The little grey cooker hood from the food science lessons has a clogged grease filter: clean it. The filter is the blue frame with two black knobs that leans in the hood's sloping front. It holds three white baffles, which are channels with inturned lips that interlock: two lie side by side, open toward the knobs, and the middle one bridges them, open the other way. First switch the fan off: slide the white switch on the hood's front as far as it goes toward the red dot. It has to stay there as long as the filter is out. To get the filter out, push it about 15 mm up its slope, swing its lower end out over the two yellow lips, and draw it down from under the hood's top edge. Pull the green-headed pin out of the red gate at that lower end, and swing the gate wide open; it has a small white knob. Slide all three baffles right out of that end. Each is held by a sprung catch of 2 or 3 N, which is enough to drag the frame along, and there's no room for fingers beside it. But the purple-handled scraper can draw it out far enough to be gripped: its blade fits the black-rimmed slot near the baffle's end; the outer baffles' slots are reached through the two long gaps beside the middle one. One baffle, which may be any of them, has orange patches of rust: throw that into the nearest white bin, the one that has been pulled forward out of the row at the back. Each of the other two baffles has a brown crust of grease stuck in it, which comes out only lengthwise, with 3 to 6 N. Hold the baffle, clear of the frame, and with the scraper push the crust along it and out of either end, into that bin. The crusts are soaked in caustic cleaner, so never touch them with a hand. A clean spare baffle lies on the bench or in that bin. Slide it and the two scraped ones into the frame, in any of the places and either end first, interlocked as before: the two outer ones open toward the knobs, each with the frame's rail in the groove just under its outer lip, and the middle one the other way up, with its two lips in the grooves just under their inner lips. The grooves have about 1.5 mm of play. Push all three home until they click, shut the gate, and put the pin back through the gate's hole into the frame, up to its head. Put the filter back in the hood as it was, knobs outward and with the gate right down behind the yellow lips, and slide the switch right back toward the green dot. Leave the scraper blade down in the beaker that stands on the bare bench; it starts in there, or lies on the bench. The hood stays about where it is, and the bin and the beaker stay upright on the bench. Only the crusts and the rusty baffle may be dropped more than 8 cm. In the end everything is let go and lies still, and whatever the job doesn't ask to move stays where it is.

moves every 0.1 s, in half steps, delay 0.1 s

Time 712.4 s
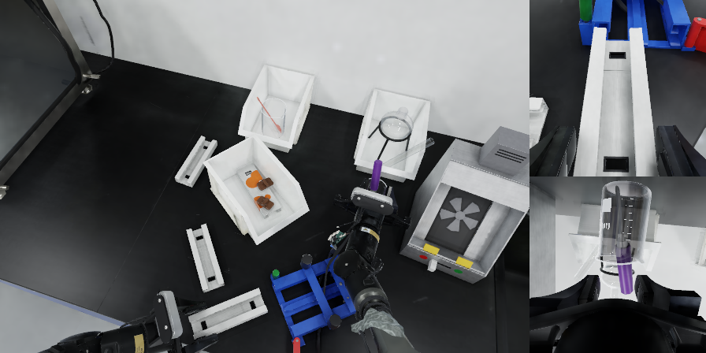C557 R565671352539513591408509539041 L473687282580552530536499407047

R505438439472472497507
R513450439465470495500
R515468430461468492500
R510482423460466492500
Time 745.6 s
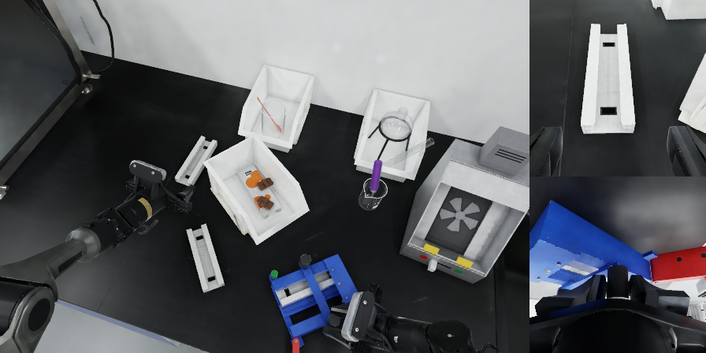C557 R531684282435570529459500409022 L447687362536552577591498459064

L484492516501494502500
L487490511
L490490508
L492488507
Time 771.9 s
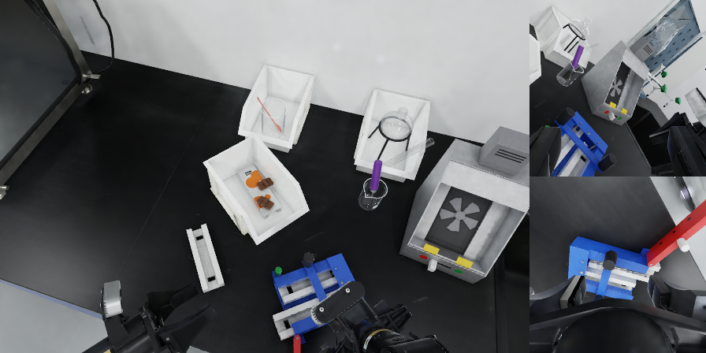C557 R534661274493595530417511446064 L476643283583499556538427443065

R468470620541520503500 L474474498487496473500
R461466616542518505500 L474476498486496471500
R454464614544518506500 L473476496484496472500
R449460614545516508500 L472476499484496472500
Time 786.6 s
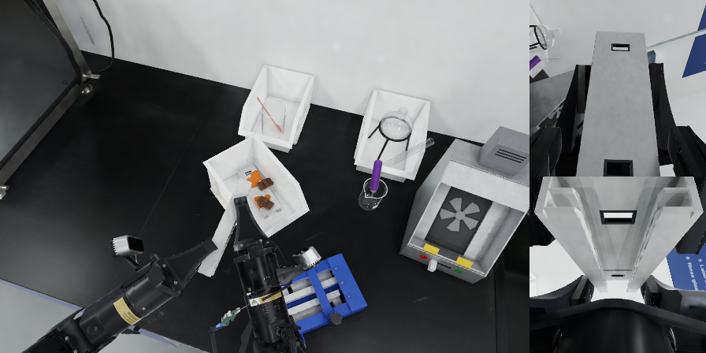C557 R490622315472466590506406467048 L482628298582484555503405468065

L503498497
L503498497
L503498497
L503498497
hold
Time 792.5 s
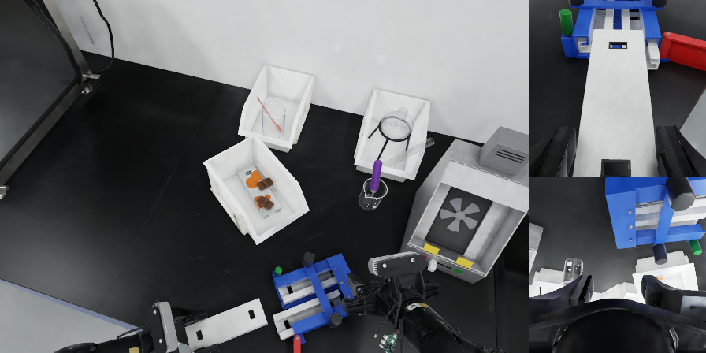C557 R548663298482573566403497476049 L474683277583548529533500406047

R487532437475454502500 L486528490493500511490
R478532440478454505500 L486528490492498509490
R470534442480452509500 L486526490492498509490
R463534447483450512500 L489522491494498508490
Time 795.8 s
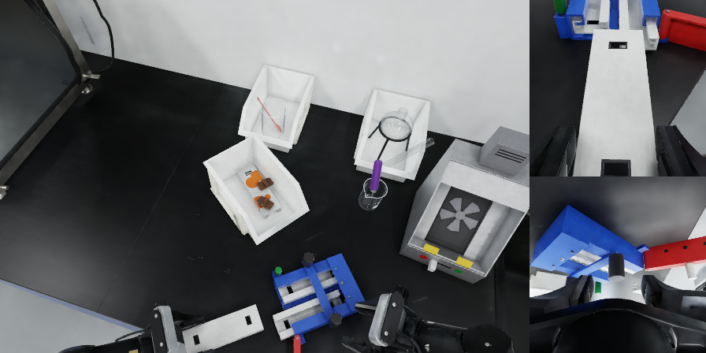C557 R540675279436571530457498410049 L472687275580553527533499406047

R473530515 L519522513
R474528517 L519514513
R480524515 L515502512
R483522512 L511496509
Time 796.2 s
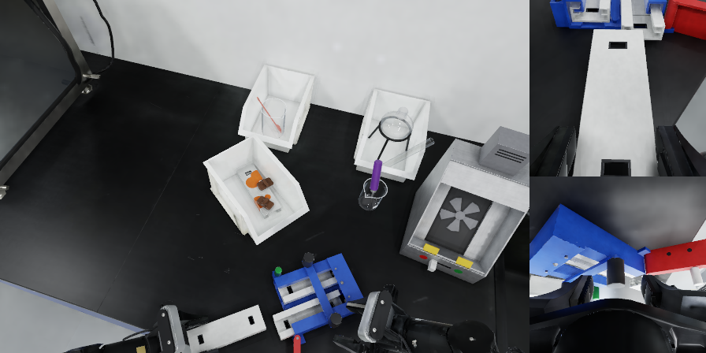C557 R536680281436571529457498410049 L474691277579554527534498406047

R484518509 L510492505
R486516509 L509492503
R486516509 L509490503
R486516509 L508490504
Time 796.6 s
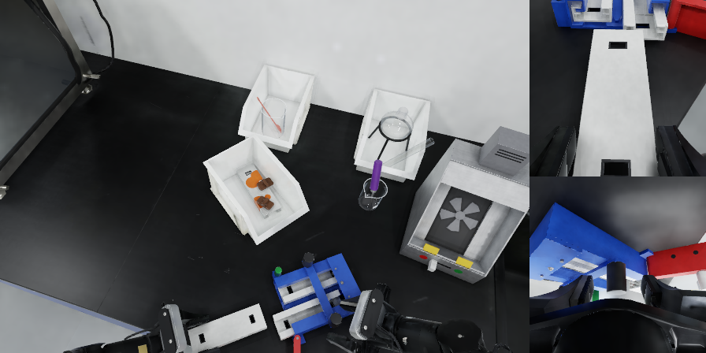C557 R534682282436571529457498410049 L474691277579554528534498406047

R488514508 L508492504
R492510507 L505494503
R495506504 L502496499
R499502503
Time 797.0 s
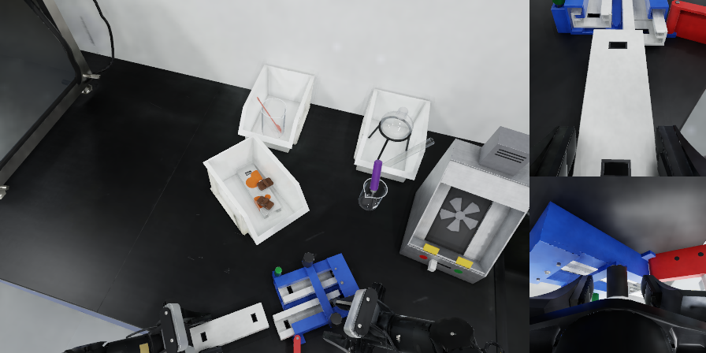C557 R533684283436571529457498410049 L475691277580553528533499406047

hold
R498502501504500499460
R498502501504500499460
R499500503504500499465
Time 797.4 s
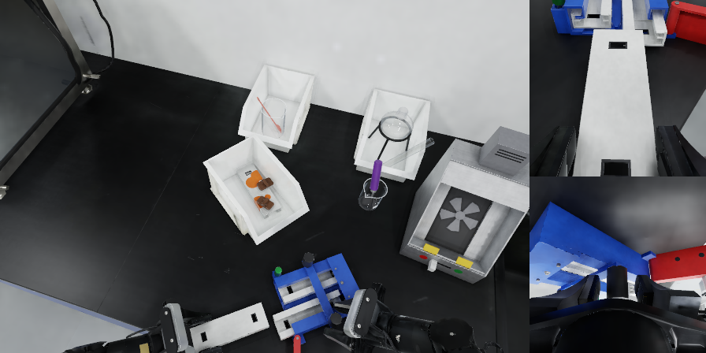C557 R532684283436571530457498410022 L475691277580553528533499406047

R498500501501500497479
R498500501501500497479
R498500501502500499479
R500502500
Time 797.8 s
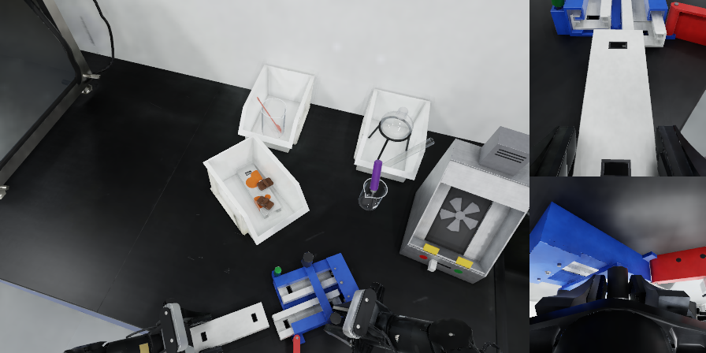C557 R532684283436571530457499410022 L475690277580553528533499406047

R500504500
hold
hold
hold
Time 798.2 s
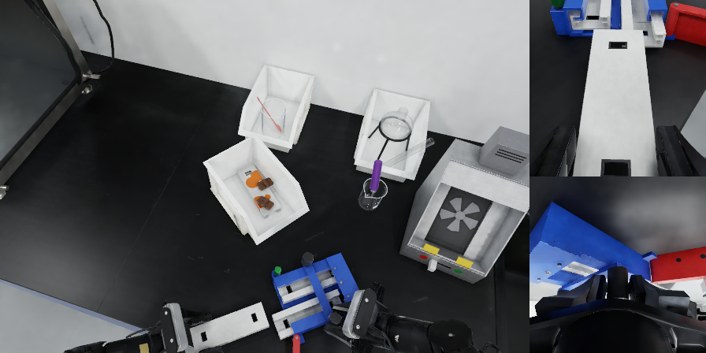C557 R532684283436571531456499410022 L475690277580553528533499406047

hold
hold
L509500503499500503490
L521498506
L522498510
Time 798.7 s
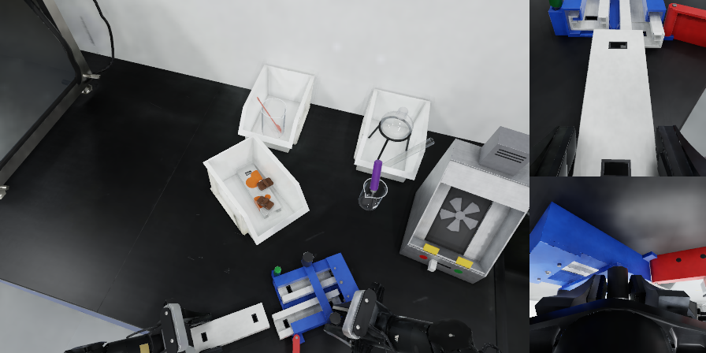C557 R532684283436570531456500410022 L476690277581553527532499405047

L517500513
L515502514499494503490
L515506512499494503490
L515508514497494503490
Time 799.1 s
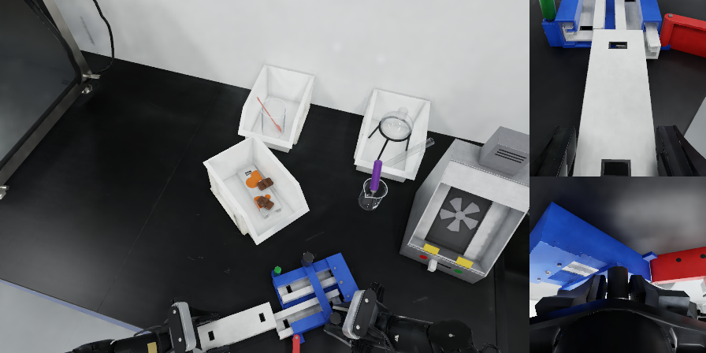C557 R532684283436570531456500410022 L479689278581552527532500405047

L514508516
L513506515
L513506515
L513506515
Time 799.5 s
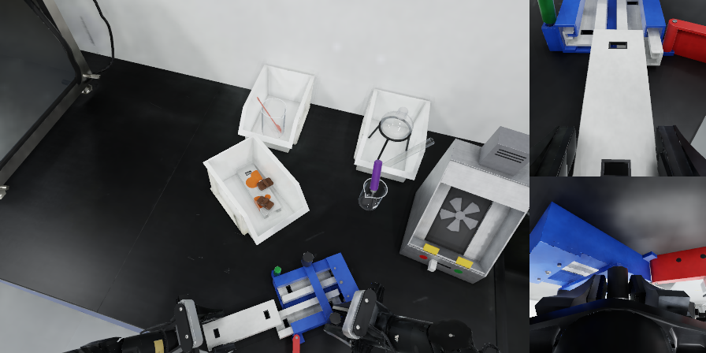C557 R532684283436570531456500410022 L482689279581553527532500405047

L514506516
L511506513
L506506511
L501506508
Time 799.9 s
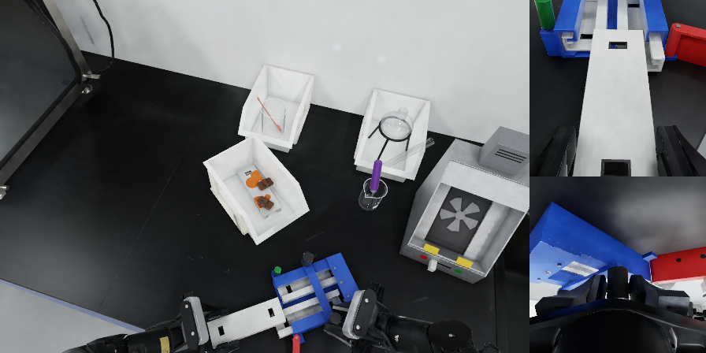C557 R532684283436570531457500410022 L484690280580553527532500405047

L501506508
L501506508
L501504508
L498504507
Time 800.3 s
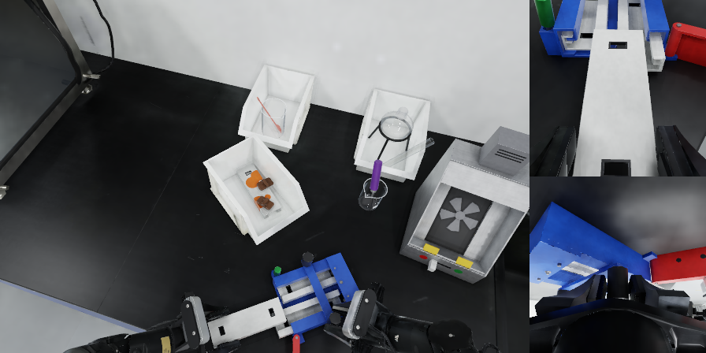C557 R532684283436570531457500410022 L484690280580553527532500405047

L498502507
L497502505
L499502504
L500500500
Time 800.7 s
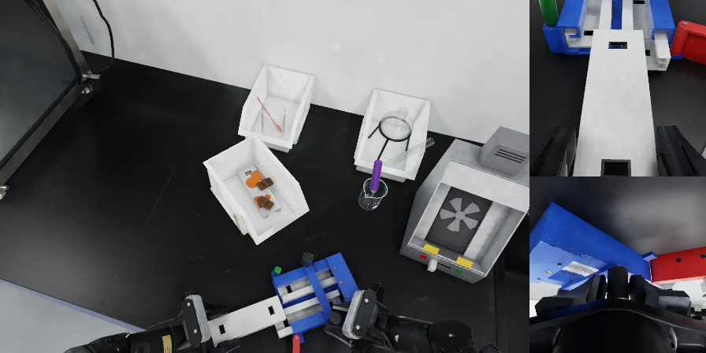C557 R532684283436570531457500410022 L484690281579554528534499406047

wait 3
L501500502502502499490
L503502508
L512500511502504499490
L523498511
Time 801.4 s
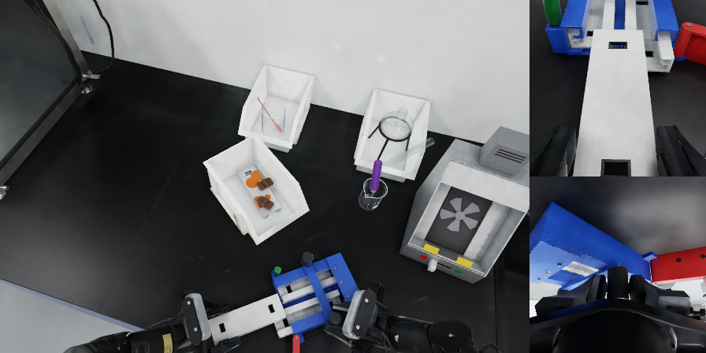C557 R532684283436570531457500410022 L484690282579554528534499406047

L528498510502504499490
L528496510
L525496506
L521496506
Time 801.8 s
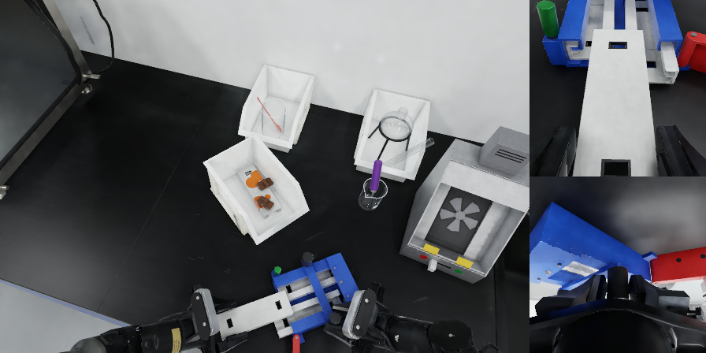C557 R532684283436570531457500410022 L488690284580554527532500405047

L518496504
L519496506501500497490
L520496504
L518494503
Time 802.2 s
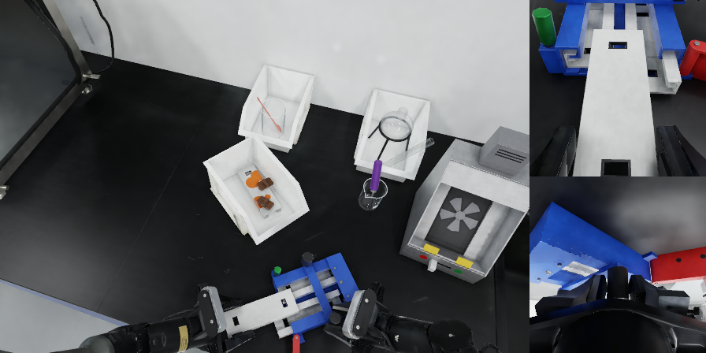C557 R532684283436570531457500410022 L491691285580553527533500406047

L511496503
L506500500500500500490
L504500499
hold
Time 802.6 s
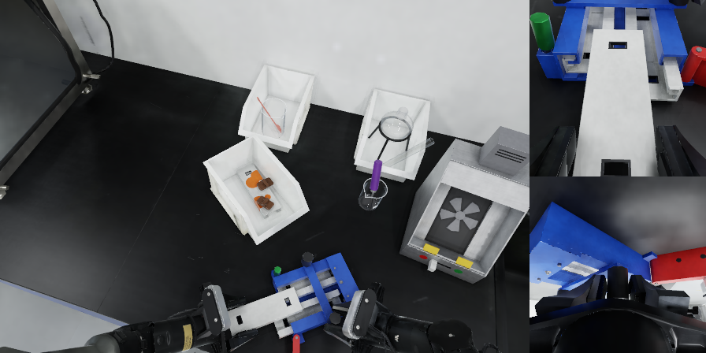C557 R532684283436570531457500410022 L492691285580553528533499406047

hold
hold
L502498499503500501514
L502498499503500501510
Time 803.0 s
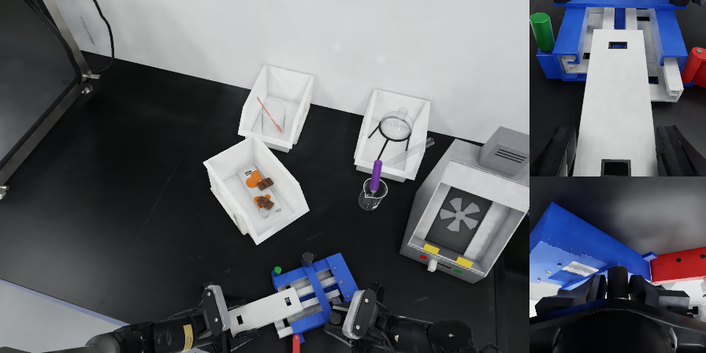C557 R532684283436570531457500410022 L492691285580553528533499406048

L502500499503502501509
hold
hold
hold
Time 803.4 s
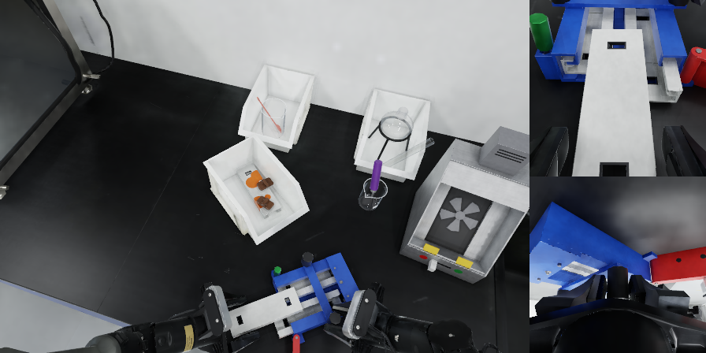C557 R532684283436570531457500410022 L493691285580553528533500406057

L474508492
L453514484
L442518477
L460508482
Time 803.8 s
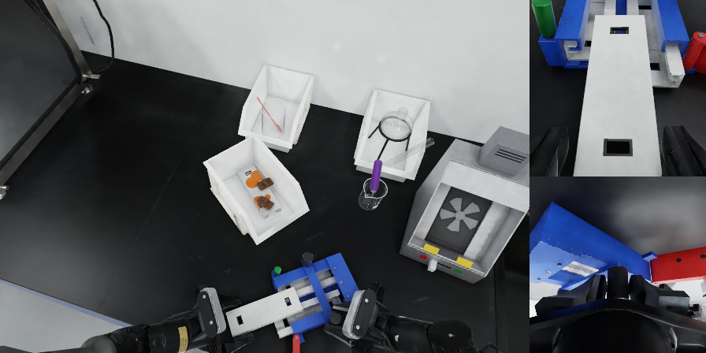C557 R532684283436570531457500410022 L487693283579555528534500406057

L469502483
L472500484
L471502482
L476502485
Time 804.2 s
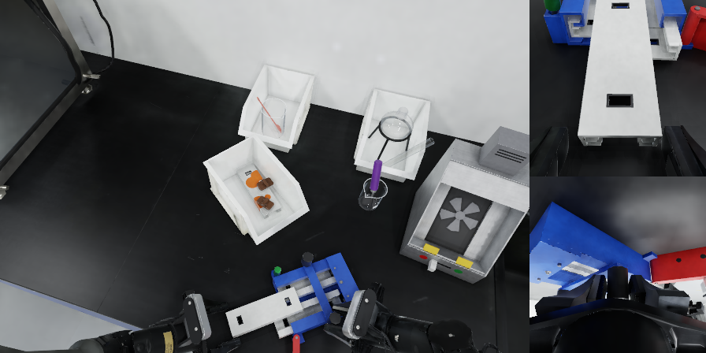C557 R532684283436570531457500410022 L483694282579554528533500406057

L480502485
L480502485
L482502485
L482504485
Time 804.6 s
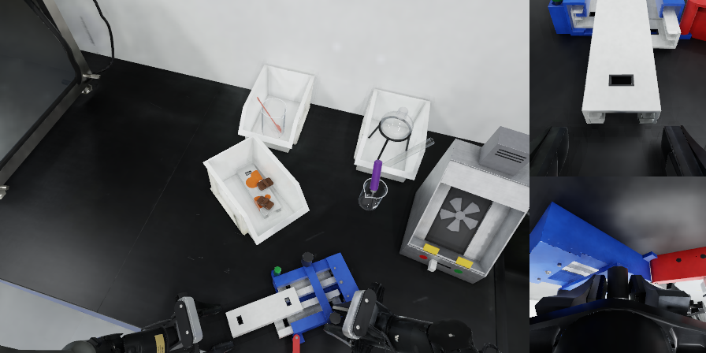C557 R532684283436570531457500410022 L479695281579554528533501406057

L484504484
L489502487
L494502487
L496502489
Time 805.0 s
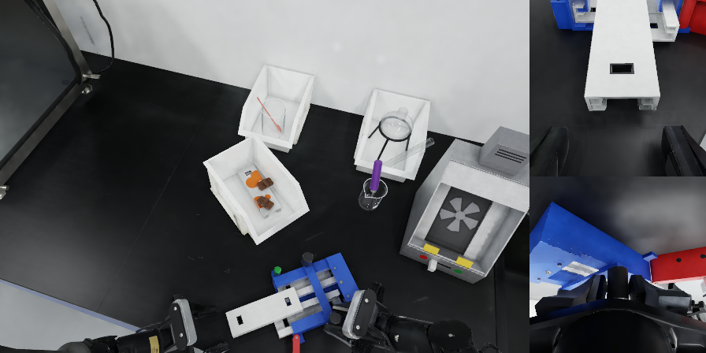C557 R532684283436570531457500410022 L477695281580553529533501406057

L498502488
L498502488
L498502488
L499502490
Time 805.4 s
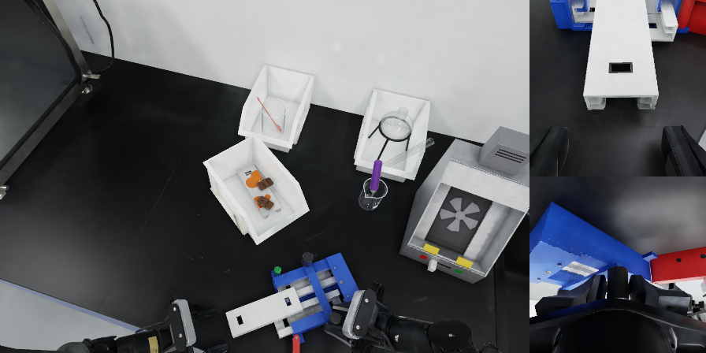C557 R532684283436570531457500410022 L477695280580553528533501406057

L498502494
hold
hold
hold
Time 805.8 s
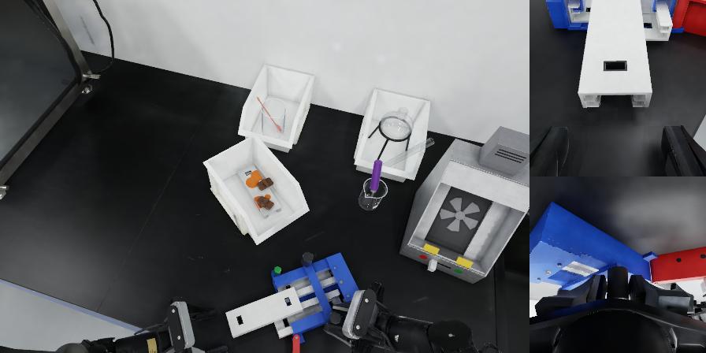C557 R532684283436570531457500410022 L477695279580553528532500405057

hold
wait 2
L500500500498500501460
L500500500498500501460
L500500500497500499462
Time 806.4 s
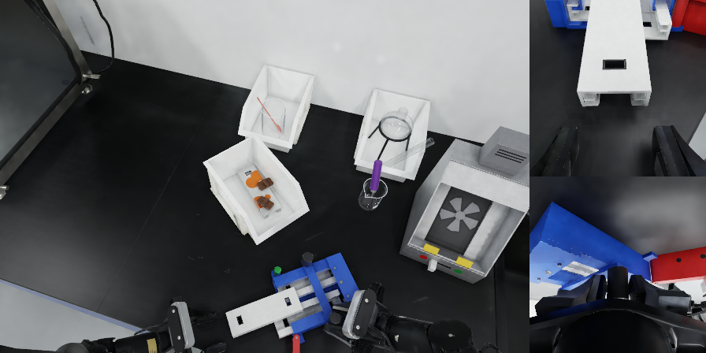C557 R532684283436570531457500410022 L477695279581553527532500405034

L501500502500498500481
L501500502500498500495
hold
hold
